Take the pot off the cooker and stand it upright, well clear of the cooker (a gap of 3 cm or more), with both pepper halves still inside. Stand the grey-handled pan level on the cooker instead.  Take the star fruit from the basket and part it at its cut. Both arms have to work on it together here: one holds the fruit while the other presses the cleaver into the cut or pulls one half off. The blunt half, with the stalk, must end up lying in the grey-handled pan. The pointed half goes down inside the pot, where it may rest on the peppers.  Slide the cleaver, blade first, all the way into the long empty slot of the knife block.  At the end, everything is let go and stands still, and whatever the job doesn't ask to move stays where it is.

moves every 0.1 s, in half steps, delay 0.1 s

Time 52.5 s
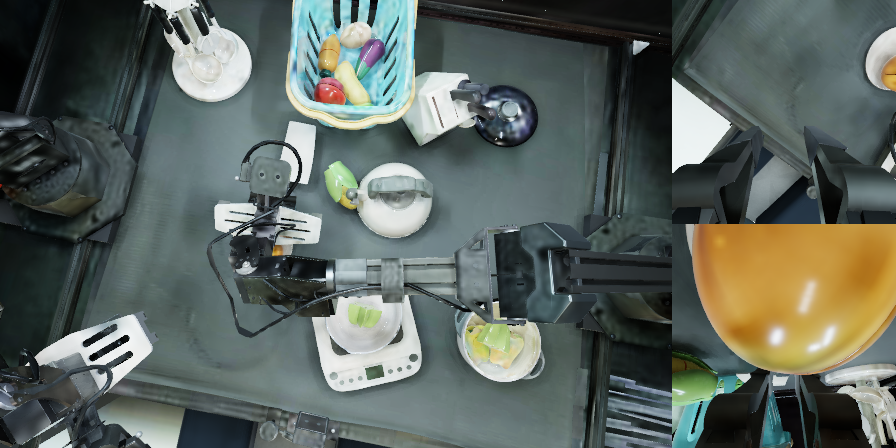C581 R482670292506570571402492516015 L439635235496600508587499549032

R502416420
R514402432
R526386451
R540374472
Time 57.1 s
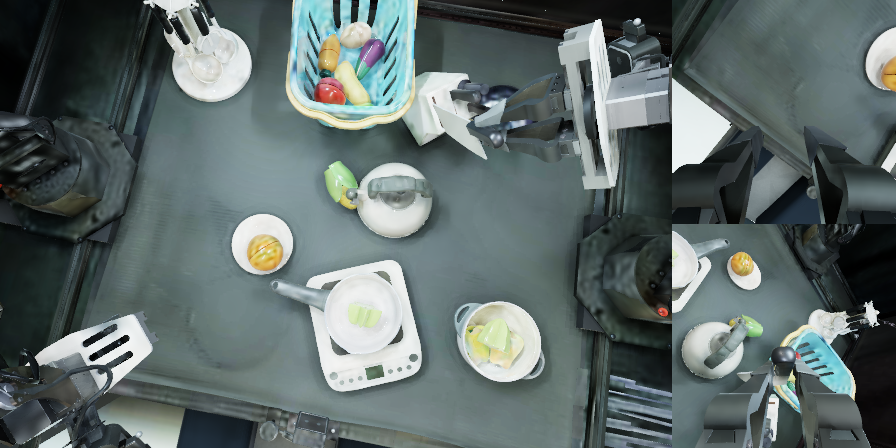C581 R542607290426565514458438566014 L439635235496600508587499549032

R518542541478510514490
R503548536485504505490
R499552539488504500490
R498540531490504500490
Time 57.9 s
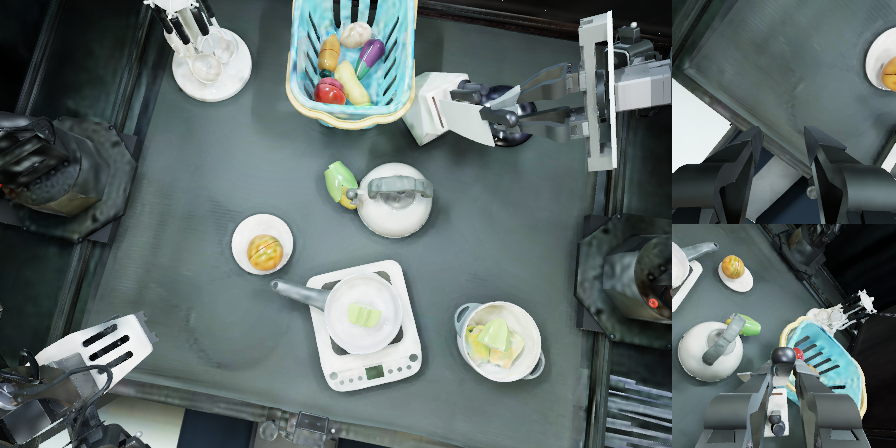C581 R549614297418556510468440573014 L439635235496600508587499549032

R497520515492504499490
R497518515491504498490
R497518515491504498490
R497518515492504499490
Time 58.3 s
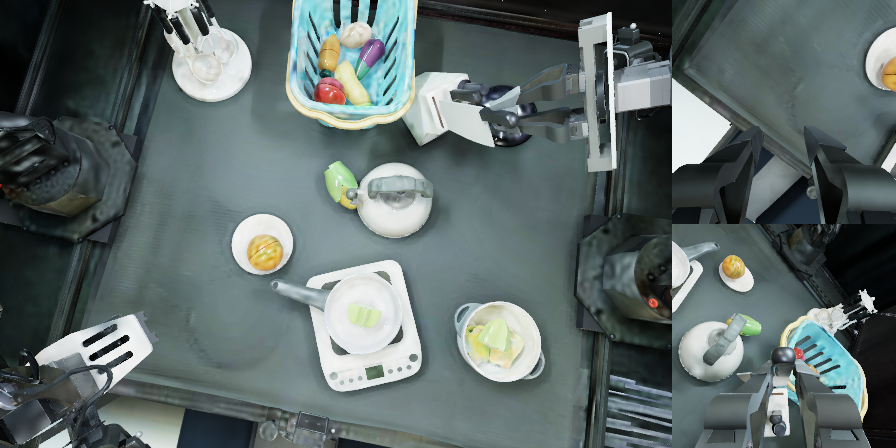C581 R549614297418557510468440574014 L439635235496600508587499549032

R495516517492504499490
R495518517492504499490
R495518515494504499490
R497516515494504499490
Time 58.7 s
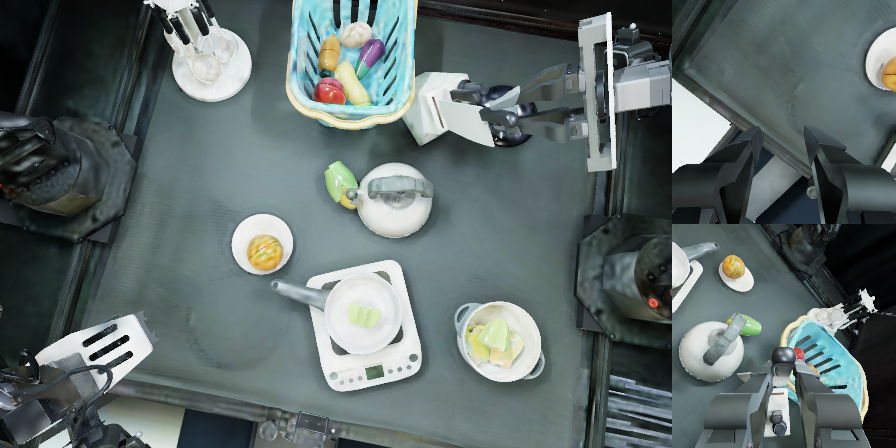C581 R549614297418556510468441574014 L439635235496600508587499549032

R497518515494504499490
R496516513492504499490
R494518513491504498490
R495524517489504498490
R496528523489504498490
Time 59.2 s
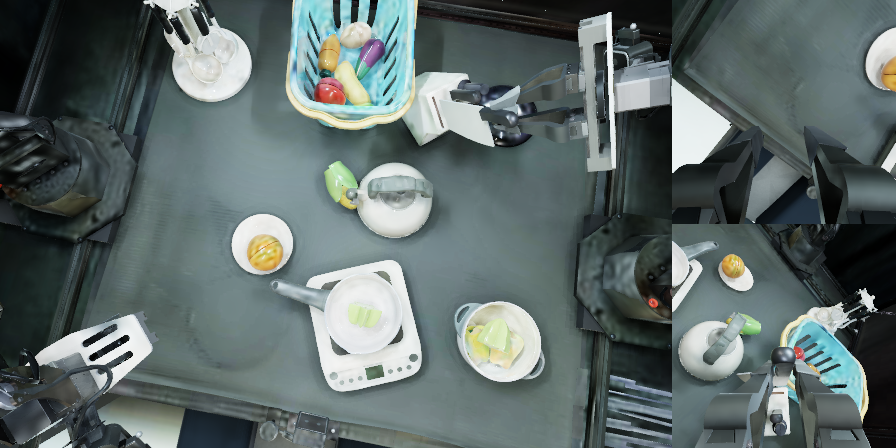C581 R549615297418557510468441574014 L439635235496600508587499549032

R496534525487504498490
R497536527487506498490
R497536527487506498490
R496536525487506498490
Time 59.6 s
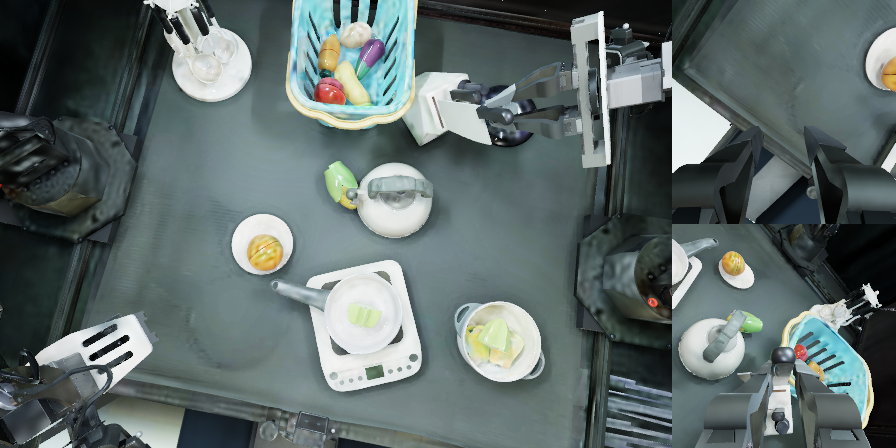C581 R549617299419557509468443575014 L439635235496600508587499549032

R497536527487506498490
R497538527487506498490
R498532523489506498490
R497524519490506500490
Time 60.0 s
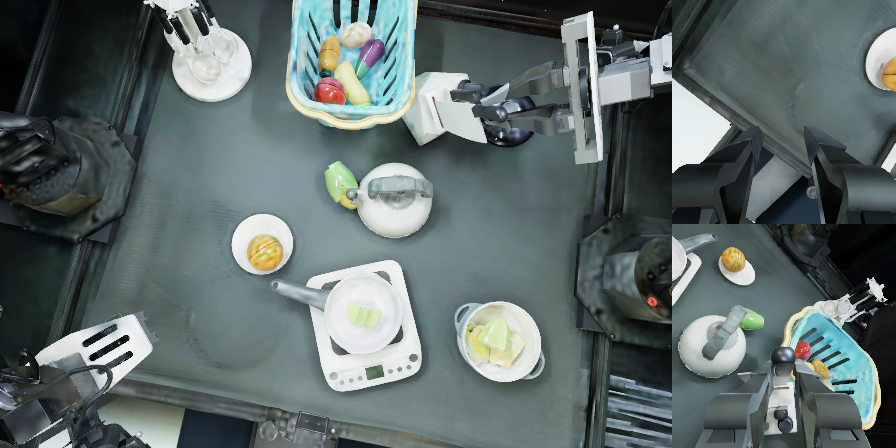C581 R548620301419558508468445577014 L439635235496600508587499549032

R497520517492504499490
R499520514492504499490
R499520514492504499490
R499518514492504499490
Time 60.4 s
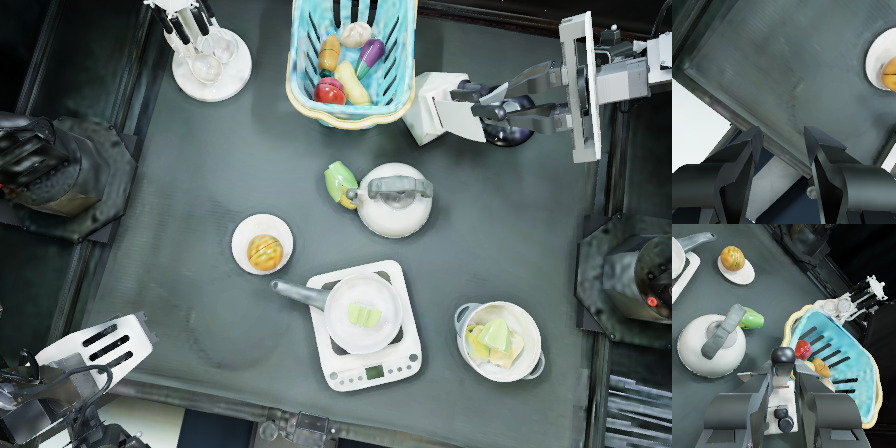C581 R548621301419558508469445577014 L439635235496600508587499549032

R499518514492504499490
R498520513492504499490
R498520513492504499490
R498520513492504499490
R499518514491504498490
R499518514491504498490
R499518514492504499490
R497516515492504499490
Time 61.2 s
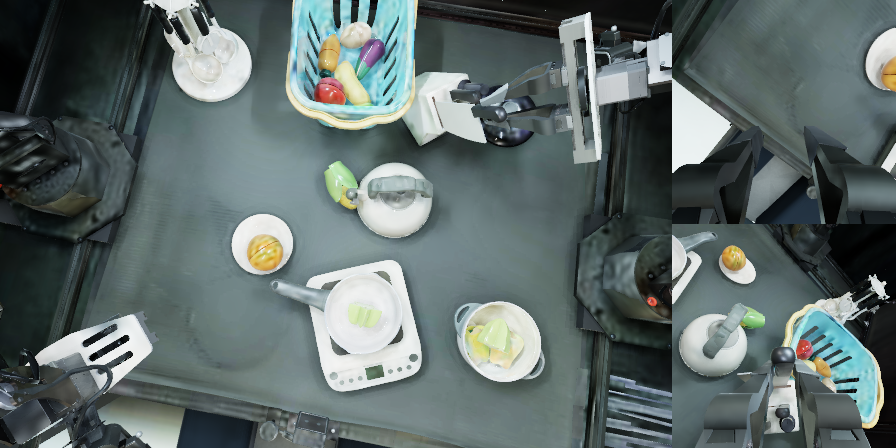C581 R549621301419558508469445578014 L439635235496600508587499549032

R497516515492504499490
R497516515492506499490
R497516515492506499490
R497518517492506499490
R497518519494506501490
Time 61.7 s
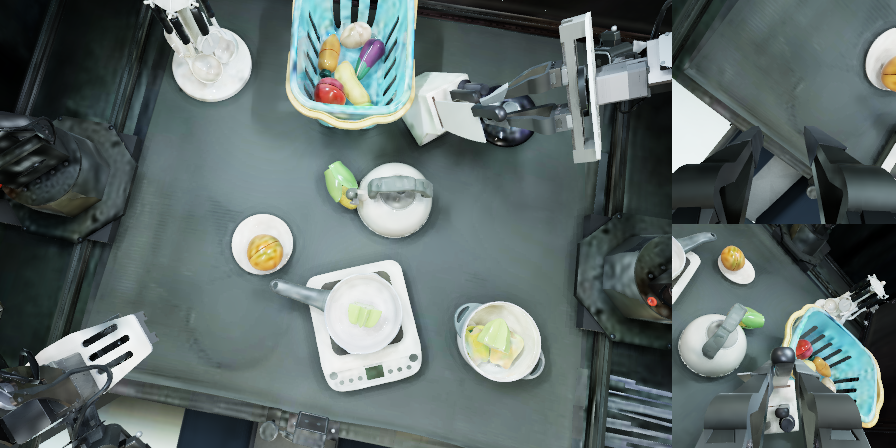C581 R549621301419558508469445578014 L439635235496600508587499549032

R497520519494506499490
R497520517492506499490
R499520514492506499490
R499518514492504499490
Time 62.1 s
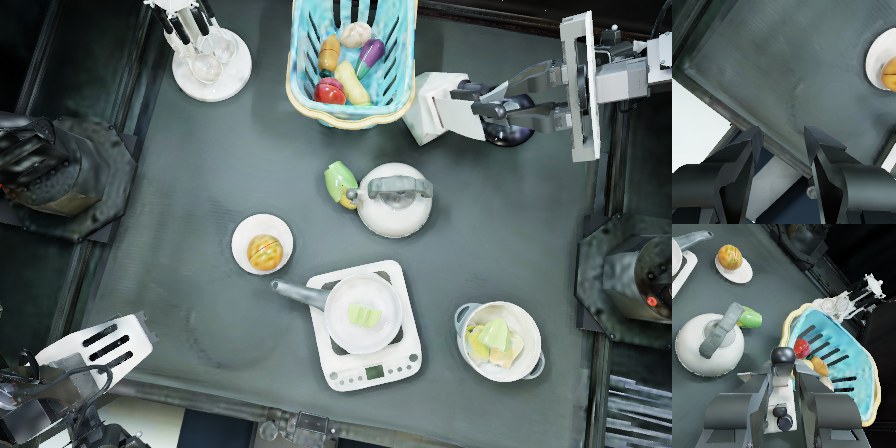C581 R549621302419558509470445578014 L439635235496600508587499549032

R499520514492504499490
R499518514492504499490
R497518515492504499490
R497518515492504499490
R497518515492504499490
R499518514492504499490
R499518514492504499490
R498510511496504499490
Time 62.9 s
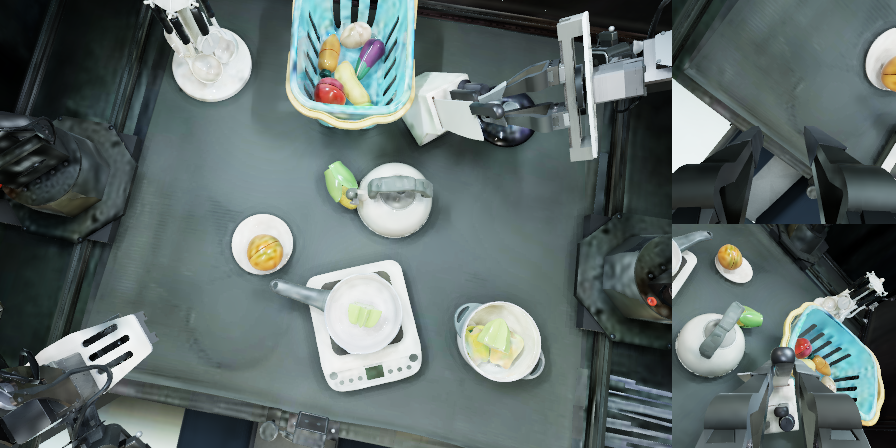C581 R548622303419558509470446579014 L439635235496600508587499549032

R498510511
R498510509
R498510509
R498510509
R498508509
R498510509
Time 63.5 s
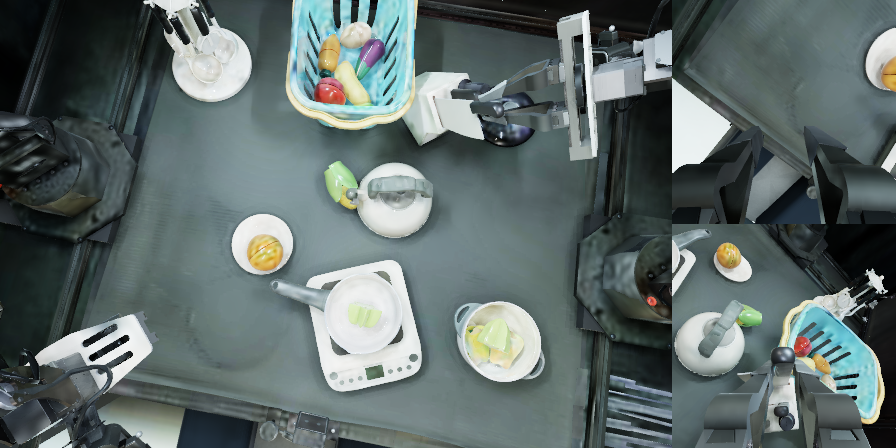C581 R549622303419558509471446579014 L439635235496600508587499549032

R499506506
R499506504
R499506504
R497504505
R497504505
R499506504
R499506504
R499506504
R497504505
R499504506
R500498498500496502490
R501488492503492504490
R499490494503494504490
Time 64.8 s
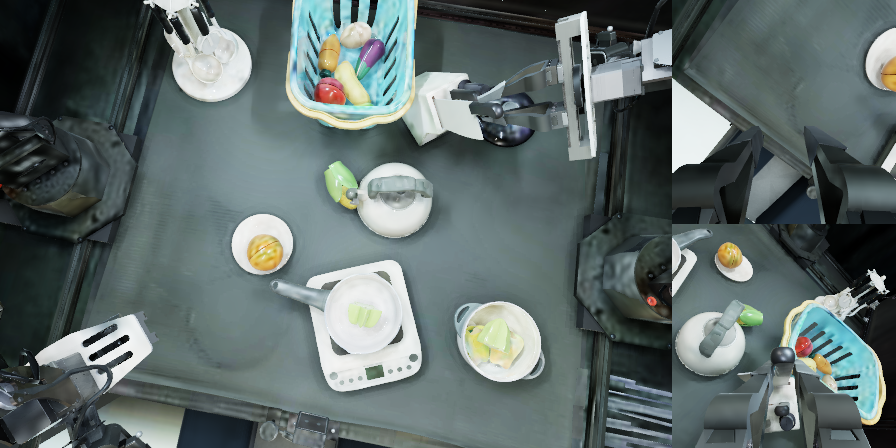C581 R549622303419558508470446578014 L439635235496600508587499549032

R500494502
R499498506
R499498504
R499498504
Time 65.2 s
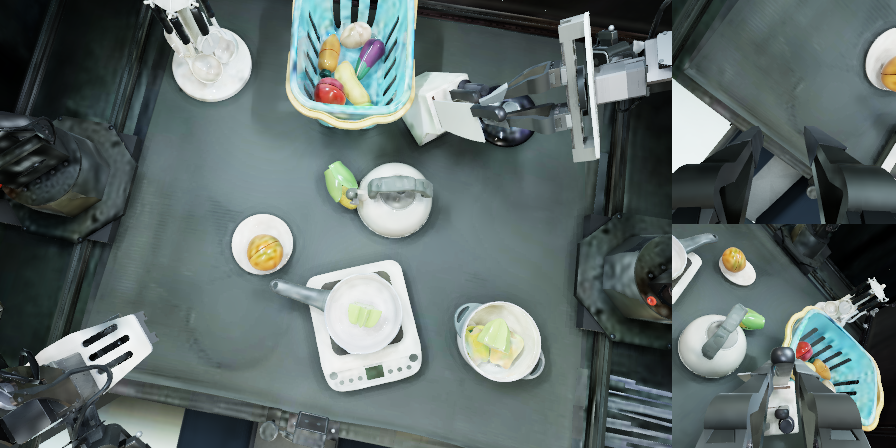C581 R549621301418557507468445577014 L439635235496600508587499549032

R499498506
R499500506
R499500506
R499500504
R499500506
R499500506
R499500504
R499500506
R499498508498504500490
R499498508498506500490
R499498508
R499500506
R499502504
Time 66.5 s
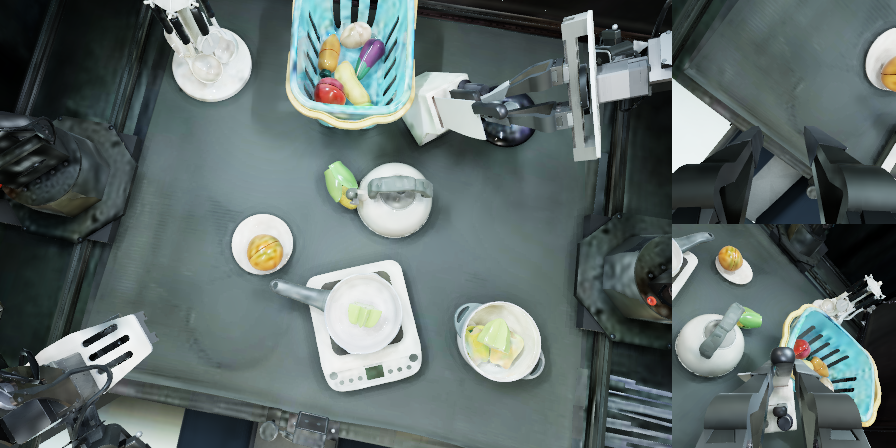C581 R549621302418557509470445578014 L439635235496600508587499549032

R499500504
R499500504
R499500504
R499502504
R499502504
R499502504
R499502504
R499502504
R498500502
R499500504
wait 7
R498496502
hold
hold
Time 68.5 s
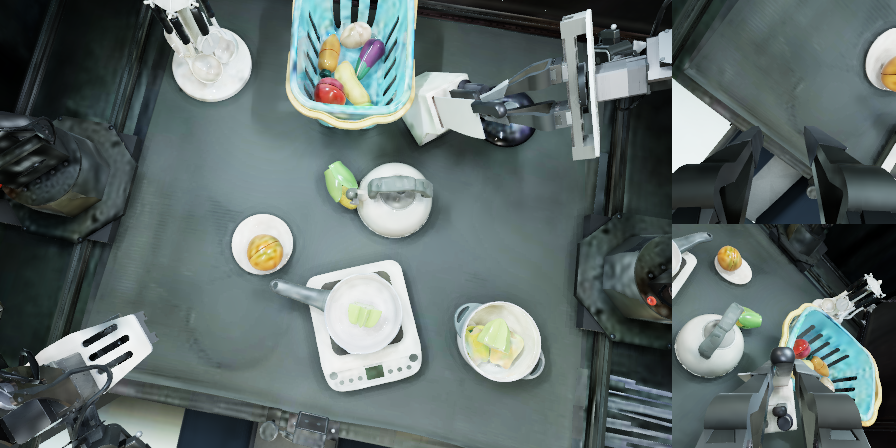C581 R549621303418557509470445578014 L439635235496600508587499549032

hold
R500504500
R500508502
R501510504
R501514504500498498490
R499514504
R496514503
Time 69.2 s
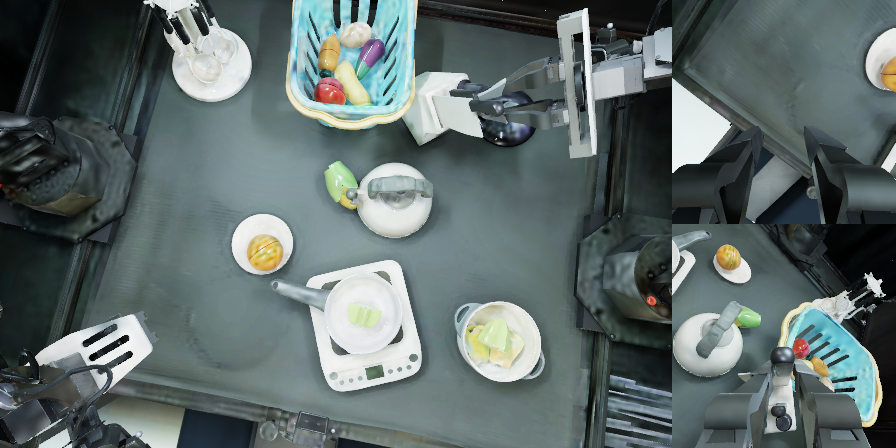C581 R548622303418557508470445578014 L439635235496600508587499549032

R498508500
R500506498
R500504498
R502506498
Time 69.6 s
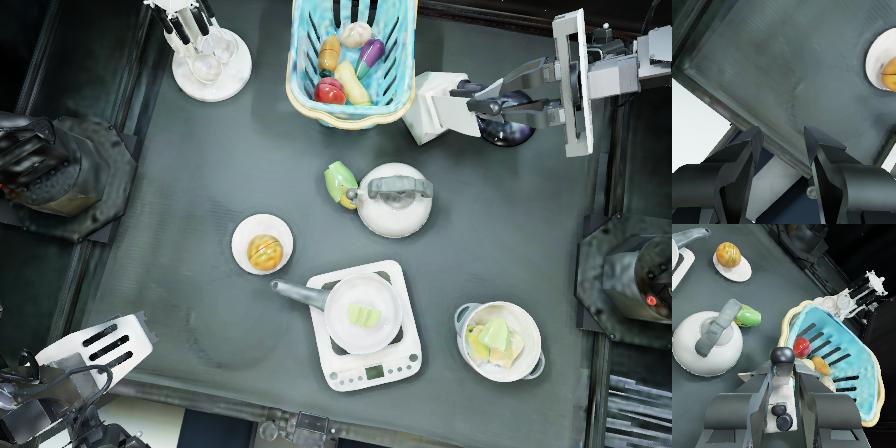C581 R548623304418557508470446578014 L439635235496600508587499549032

R502504498
R499504496
R499504496
R502504498
R502504498
R502504498
R501504496
R501504496
R501504496
R496514501
R493524507
R489536516502500498490
R487546521
R486554523
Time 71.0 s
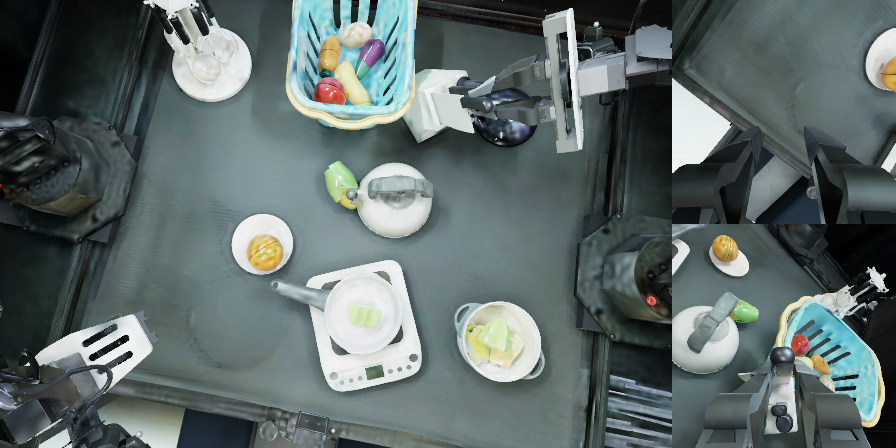C581 R547626307419557509470444578014 L439635235496600508587499549032

R486558523
R486558521
R487558521
R492538510498502500514
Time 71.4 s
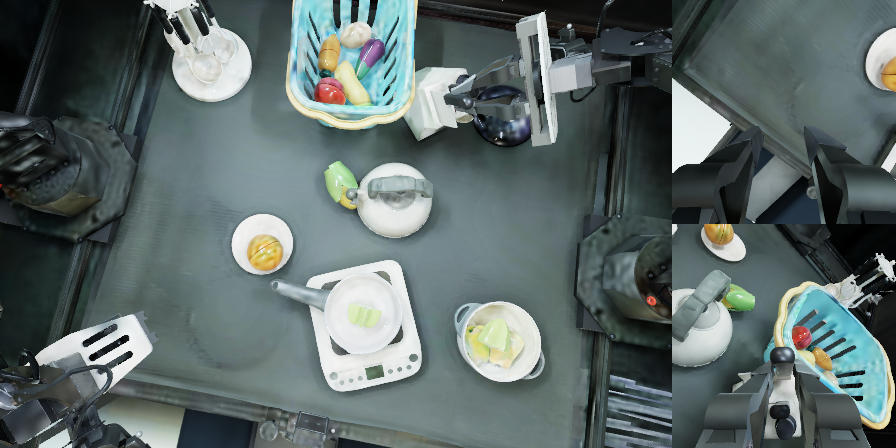C581 R544636312419558510469444577014 L439635235496600508587499549032

R494518501
R497506492498500500506
R496508487
R493506485498496498504
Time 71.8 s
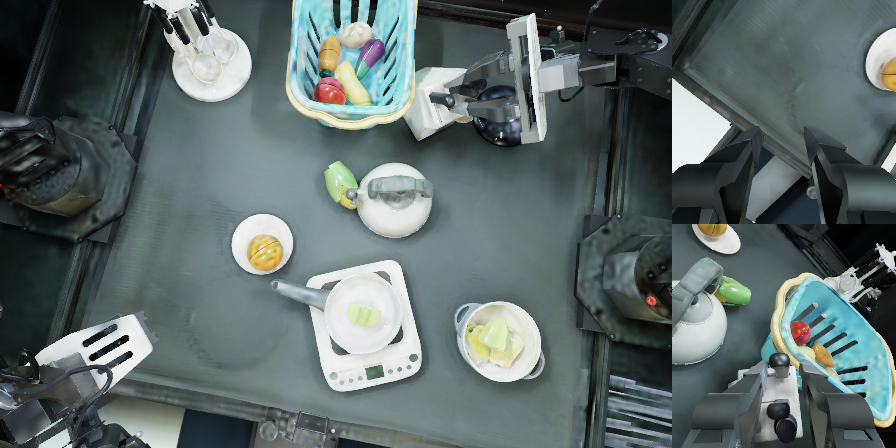C581 R543638315419557511471444578024 L439635235496600508587499549032

R496506487498498498505
R500490480
R505472473
R511450459
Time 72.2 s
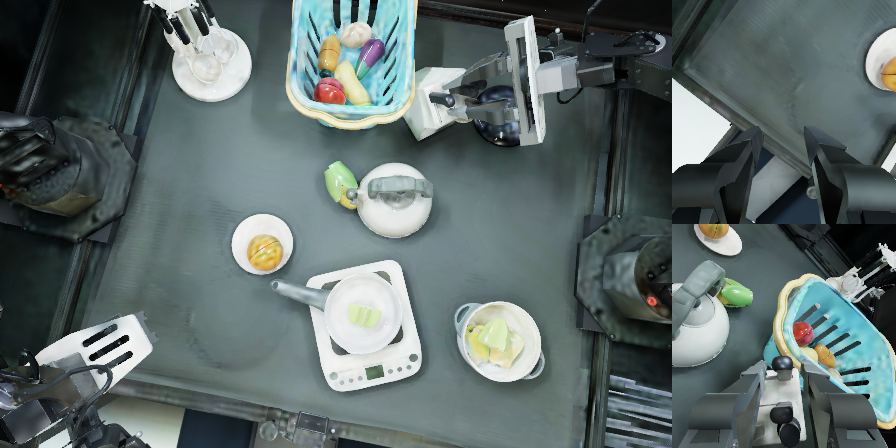C581 R543638314419558511471445579028 L439635235496600508587499549032

R513440451
R514432443
R516430440
R512436445
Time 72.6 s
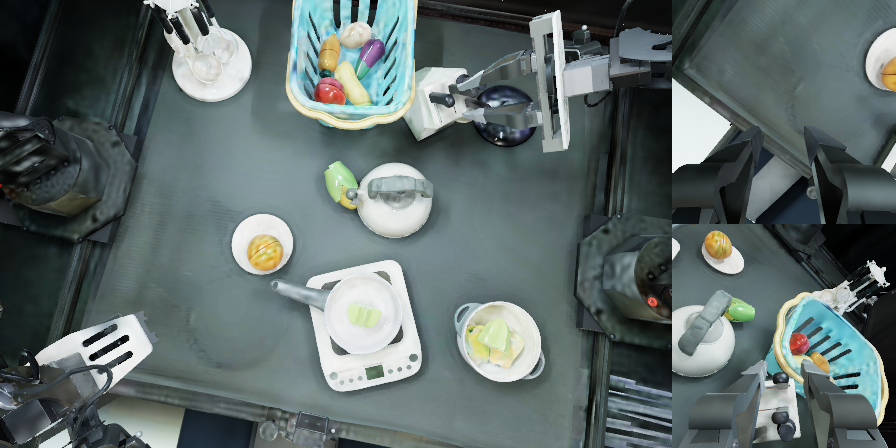C581 R545626307419557510472446579028 L439635235496600508587499549032

R510440453504494499500
R505462471
R501482484
R500494490
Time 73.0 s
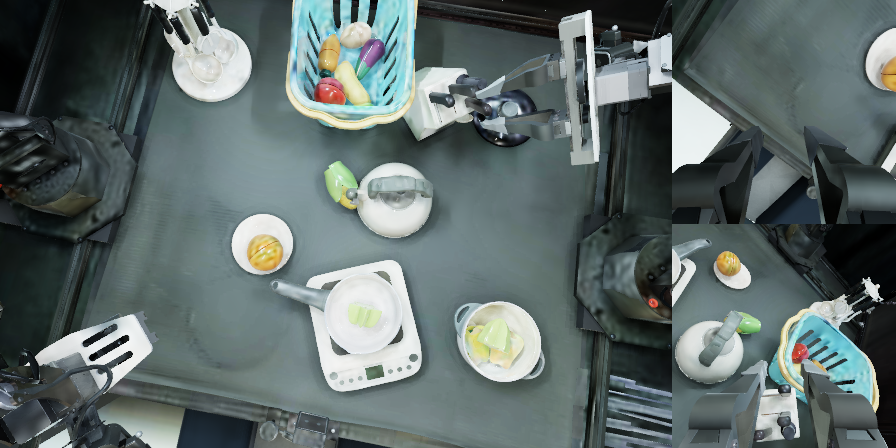C581 R547618300419558510471445578028 L439635235496600508587499549032

R499496494
R497496496
R497498496
R497498496
R497500496
R497500496
R497500496
R497500496
R497500496
hold
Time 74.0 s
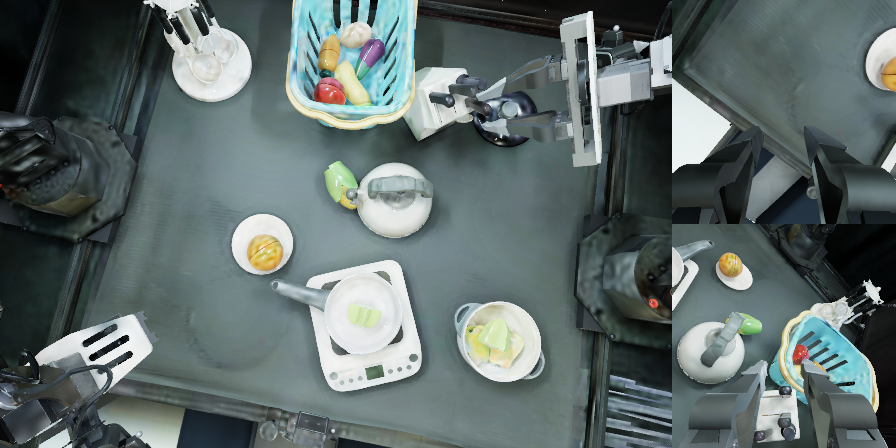C581 R547618300419558509470445578028 L439635235496600508587499549032

hold
hold
hold
hold
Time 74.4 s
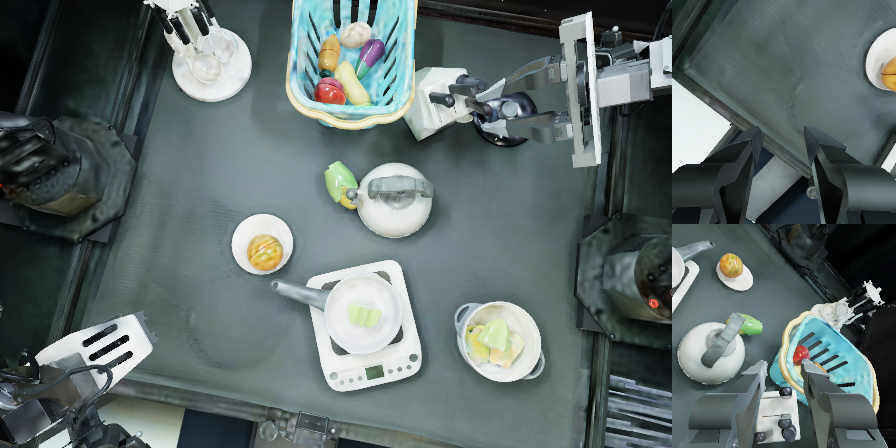C581 R547618299419558509470445578028 L439635235496600508587499549032

hold
hold
hold
hold
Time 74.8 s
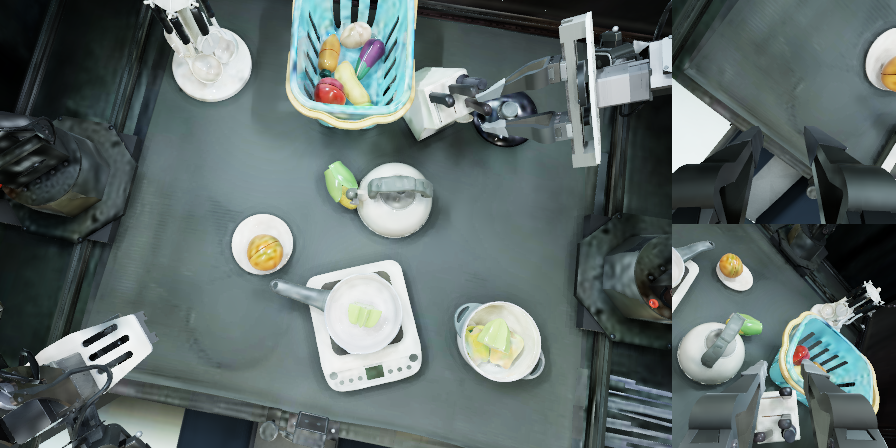C581 R547618299419558509470445578028 L439635235496600508587499549032

hold
hold
hold
hold
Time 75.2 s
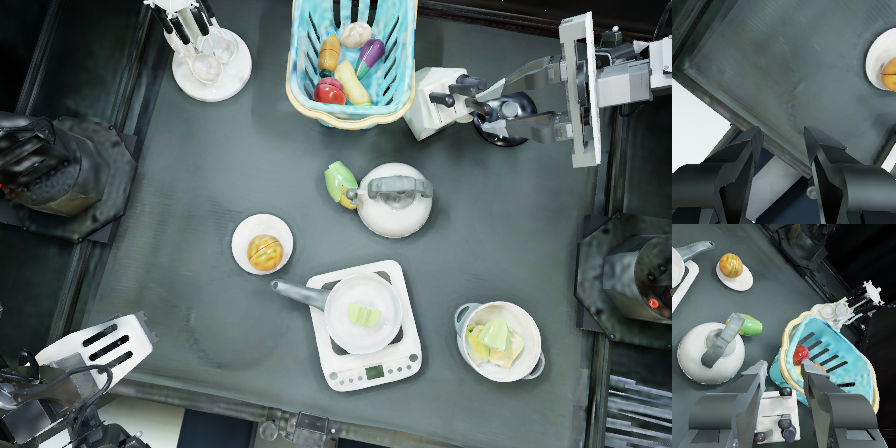C581 R547618299419558509470445578028 L439635235496600508587499549032

done
